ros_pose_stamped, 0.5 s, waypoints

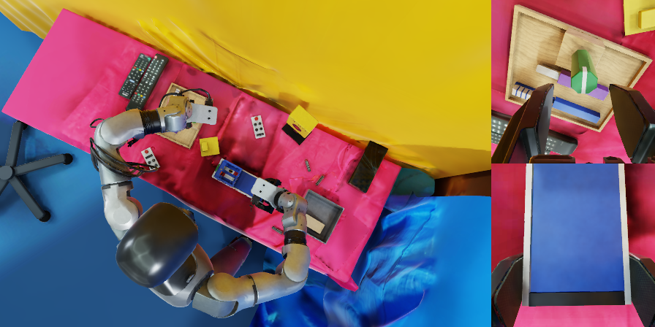R 265 -70 17, -11 57 -81, 99 16 -2, 66. L 301 233 99, 9 7 -99, -84 -53 -11, 43. Camera 184 -74 1131, 11 8 -99, 62 -78 0
right_pose: {position: {x: 0.2650, y: -0.0703, z: 0.0174}, orientation: {x: -0.618, y: -0.724, z: -0.191, w: 0.241}}
right_gripper: {position: 0.0662}
left_pose: {position: {x: 0.3012, y: 0.2330, z: 0.0990}, orientation: {x: -0.874, y: 0.483, z: -0.025, w: 0.051}}
left_gripper: {position: 0.0434}

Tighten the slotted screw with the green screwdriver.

right_pose: {position: {x: 0.2650, y: -0.0701, z: 0.0175}, orientation: {x: -0.617, y: -0.724, z: -0.191, w: 0.241}}
right_gripper: {position: 0.0257}
left_pose: {position: {x: 0.3041, y: 0.2303, z: 0.0815}, orientation: {x: -0.872, y: 0.486, z: -0.029, w: 0.047}}
left_gripper: {position: 0.0419}
